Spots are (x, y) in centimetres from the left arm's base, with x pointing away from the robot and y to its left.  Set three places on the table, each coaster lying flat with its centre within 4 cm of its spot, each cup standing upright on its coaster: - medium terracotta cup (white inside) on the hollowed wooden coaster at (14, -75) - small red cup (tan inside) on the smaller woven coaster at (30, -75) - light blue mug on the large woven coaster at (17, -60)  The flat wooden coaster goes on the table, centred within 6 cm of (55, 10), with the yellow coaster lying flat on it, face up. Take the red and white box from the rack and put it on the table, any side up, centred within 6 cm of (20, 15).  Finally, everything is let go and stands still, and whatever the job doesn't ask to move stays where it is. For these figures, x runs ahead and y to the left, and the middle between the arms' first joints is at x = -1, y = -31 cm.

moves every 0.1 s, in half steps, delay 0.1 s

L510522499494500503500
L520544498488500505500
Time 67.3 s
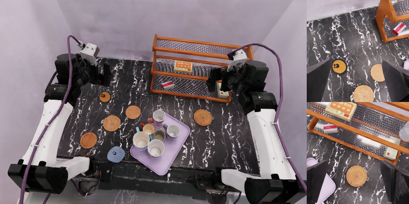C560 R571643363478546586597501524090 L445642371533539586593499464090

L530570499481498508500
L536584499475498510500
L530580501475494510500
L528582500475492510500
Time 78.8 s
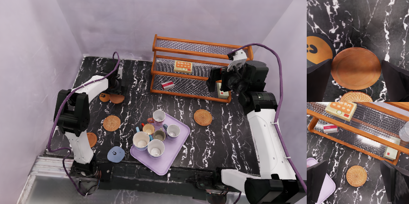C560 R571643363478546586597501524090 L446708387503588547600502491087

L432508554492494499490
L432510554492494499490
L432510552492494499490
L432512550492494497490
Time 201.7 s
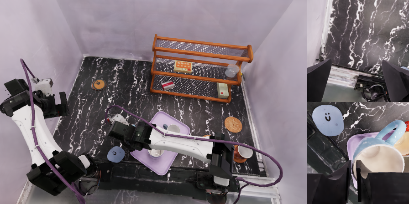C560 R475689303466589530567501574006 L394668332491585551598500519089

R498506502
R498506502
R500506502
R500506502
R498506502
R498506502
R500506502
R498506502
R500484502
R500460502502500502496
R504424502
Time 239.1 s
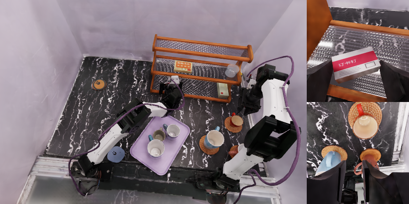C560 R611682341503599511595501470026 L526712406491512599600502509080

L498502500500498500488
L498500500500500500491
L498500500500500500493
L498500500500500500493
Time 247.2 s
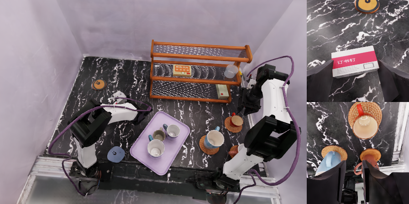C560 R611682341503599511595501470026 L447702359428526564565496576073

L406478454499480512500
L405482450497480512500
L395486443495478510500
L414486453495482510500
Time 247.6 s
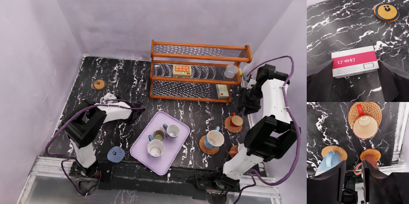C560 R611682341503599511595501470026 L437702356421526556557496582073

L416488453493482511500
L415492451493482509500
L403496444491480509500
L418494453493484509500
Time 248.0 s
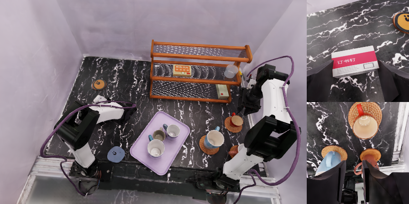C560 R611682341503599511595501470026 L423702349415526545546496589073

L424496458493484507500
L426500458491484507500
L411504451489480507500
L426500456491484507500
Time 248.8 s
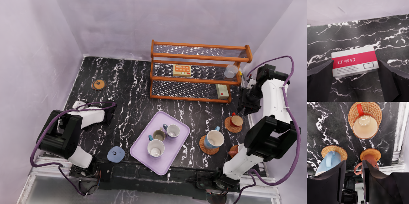C560 R611682341503599511595501470026 L400705340407528523523497597073

L436552461490494505500
L462542477492502505500
L480530496496504504500
L493514511500506504500
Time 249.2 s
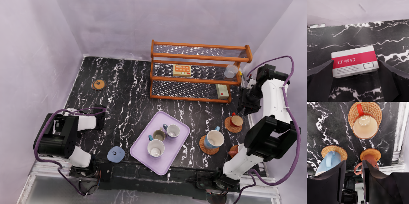C560 R611682341503599511595501470026 L393712334406529517518500598073

L496516502497504506500
L495520488493502507500
L495514484490500505500
L494508482490500505500
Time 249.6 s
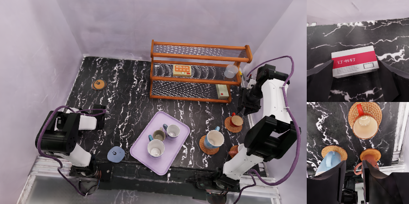C560 R611682341503599511595501470026 L393715337406529520520497598073

L494502480490500505500
L494502480491500507500
L494502478491500507518
L494502478491500507518
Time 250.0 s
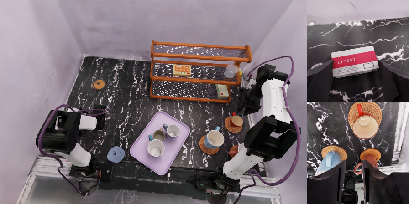C560 R611682341503599511595501470026 L393715337407529521521497598074

L494500478490500505514
L495496486492498505500
L495490492496498504500
L495484494
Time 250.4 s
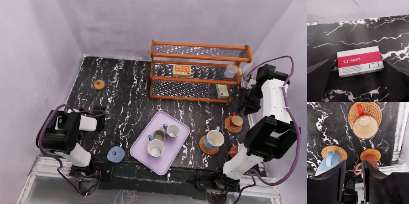C560 R611682341503599511595501470026 L392716335406529520521500598090

L496452496
L498422498
L498394502
L496382504
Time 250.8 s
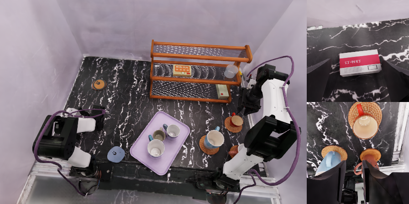C560 R611682341503599511595501470026 L392708335406528520521499598090

L498420496494498503500
L497458488488498503500
L497488486486498503500
L497496492492498503500
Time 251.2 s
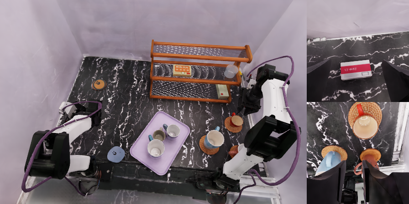C560 R611682341503599511595501470026 L392699335406528520521499598090

L498492500
L498490504
L499490506
L501492506
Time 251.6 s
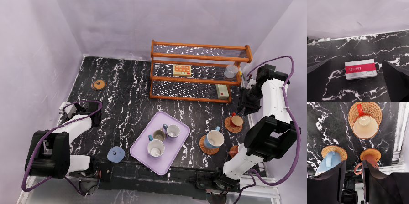C560 R611682342503599511595501470026 L392699334406528519521503598090

L500496504
hold
hold
hold
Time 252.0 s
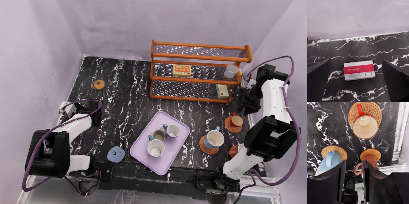C560 R611682342503599511595501470026 L392698335406527519520502598090

hold
L519500508500510498500
L539502515500518498500
L564504523500528498500
L583506529500536498500
L568506520500530498500
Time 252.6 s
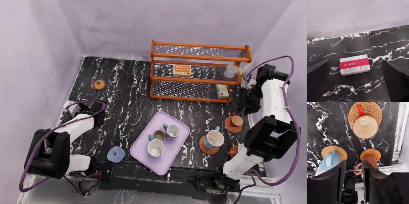C560 R611682342503599511595501470026 L398698337408527527529502596090

L568506520500530498460
L570508522498532498460
L572508522498532498460
L580510525498536498460
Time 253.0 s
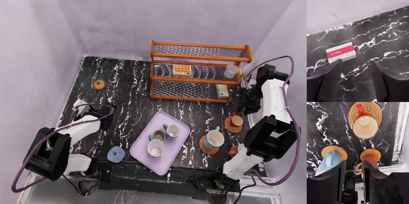C560 R611682342503599511595501470026 L411698341415527545547501588048

L583512527498536498461
L577512528500534498476
L581512529498538498500
L585512531498540496500
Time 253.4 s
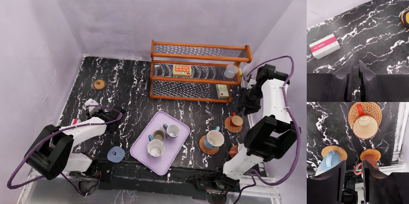C560 R611682342503599511595501470026 L420699345423527557560502580007

L578514525498538496500
L582520523496542496500
L584526523492544497500
L578526521492542497500
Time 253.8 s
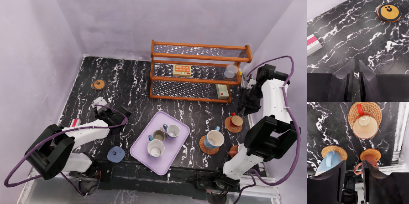C560 R611682342503599511595501470026 L431698349434526570573500569007

L587524527494542497500
L593526526494542497500
L603526529494544497500
L582522521494536497500
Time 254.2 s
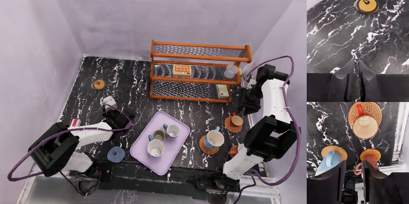C560 R611682342503599511595501470026 L443700353446526580583502555007

L584516525495536494500
L593510528497538492500
L609510533497544492500
L622506538497548492500
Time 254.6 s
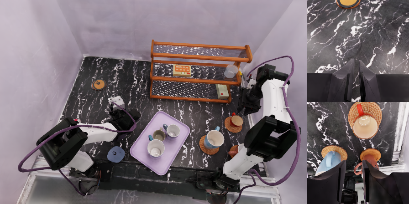C560 R611682342503599511595501470026 L452703355457528586590505544007

L626500541499550490500
L626496541501550490500
L628496539501552490500
L630496537501554490500
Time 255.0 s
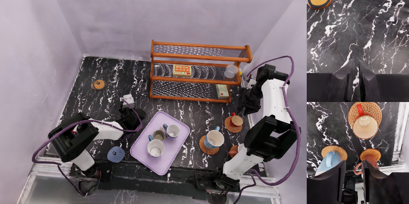C560 R611682342503599511595501470026 L465705360472530591596506527007

L625494533501554490500
L626494535503556490500
L626496537503560490500
L613496532503554490500
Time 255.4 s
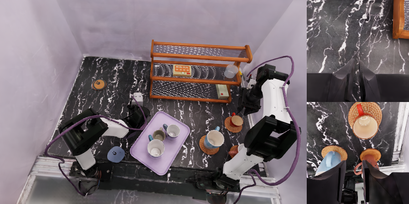C560 R611682342503599511595501470026 L480708365492533594600506506007

L601498535503546490500
L587496535505538490500
L575498536505532490500
L563500533505528490500
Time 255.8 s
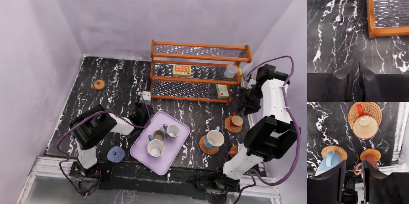C560 R611682342503599511595501470026 L489711369505534594600506492007

L550492522507522489500
L544488522507518487500
L540486521507516487500
L536488523507514489500
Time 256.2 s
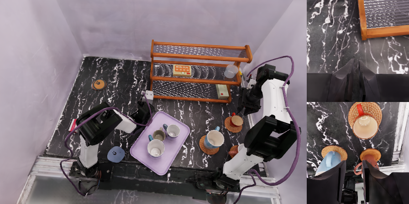C560 R611682342503599511595501470026 L493714372510535593599505488007

L534490523507514489500
L532492521507514489500
L534490521507514489500
L532488519507514489500
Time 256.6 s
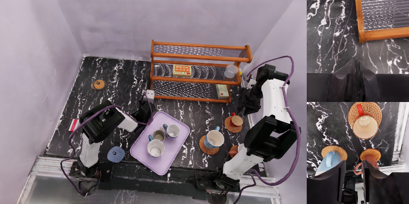C560 R611682342503599511595501470026 L494716374510535593599505487007

L531482515507512489500
L529480512507512489500
L527478510507512489500
L527480508507512489500
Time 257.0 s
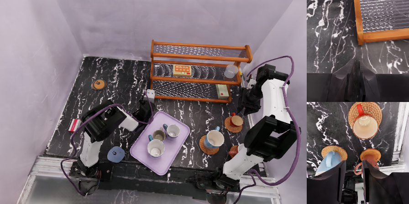C560 R611682342503599511595501470026 L495716375511535593599505487007

L527480508507512491500
L527480508507512491500
L523482506507510491500
L517484507505508494500
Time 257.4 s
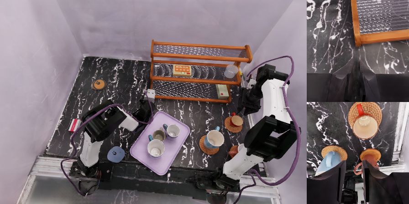C560 R611682342503599511595501470026 L496715375513534593599503484007

L510490503504506496500
L504496502
hold
hold
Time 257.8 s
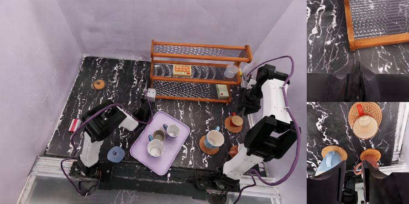C560 R611682342503599511595501470026 L498713376518531593598501481007

L496504498
L496504498
L496504498
L496504498
L496504498
L496504498
L496504498
L497510506
L495514512
L496518518
L500516524
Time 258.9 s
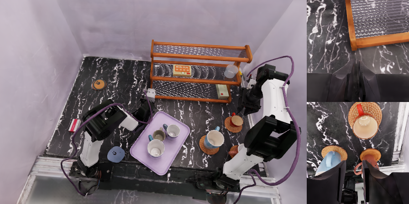C560 R611682342503599511595501470026 L496716377516533593598502482007

L508504527
L515496529504502496500
L515494529
L514494527
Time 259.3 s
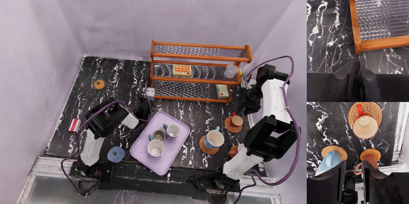C560 R611682342503599511595501470026 L496718380515533593599502483007

L512496527
L510496525
L508498525
L507494530
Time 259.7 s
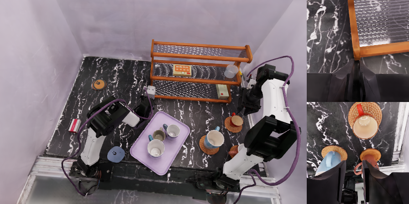C560 R611682342503599511595501470026 L497718383516532593598502483007

L505494532
L505494532
L505496532
L505496532
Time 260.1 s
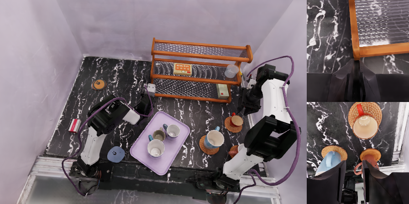C560 R611682342503599511595501470026 L498718387516532593598501482007

L504496524
L504494522
L504496522
L504496522
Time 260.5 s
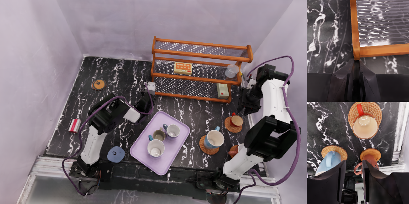C560 R611682342503599511595501470026 L498718390516532593598501482007

L504494524
L502496524
L502496522
L504494520
